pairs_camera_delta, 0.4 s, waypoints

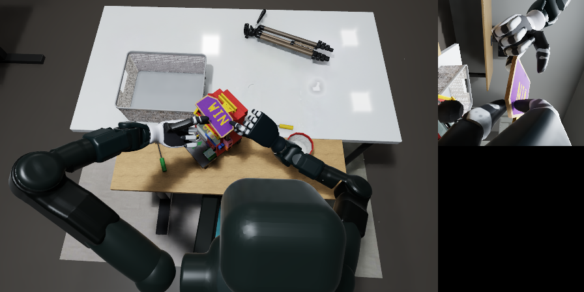R 31 -70 878, -97 -22 7, 1 -34 -94, 4, tips -32 70 212, -23 93 205, -28 67 143, -46 80 131, -69 90 130. L -33 -77 848, 95 -31 4, 0 15 99, 29, tips 7 68 219, 1 117 214, 16 73 152, 34 84 140, 58 94 142. Camera 1137, -1 -39 -92

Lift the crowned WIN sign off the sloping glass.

R: position x=+0 y=+0 z=+0 grip=-4 thumb thumb_x=+0 thumb_y=+0 thumb_z=+0 index index_x=+0 index_y=+0 index_z=+0 | L: position x=+11 y=-4 z=+6 rotation rx=+0.2 ry=-0.4 rz=-0.2 grip=-3 index index_x=+0 index_y=+1 index_z=+0
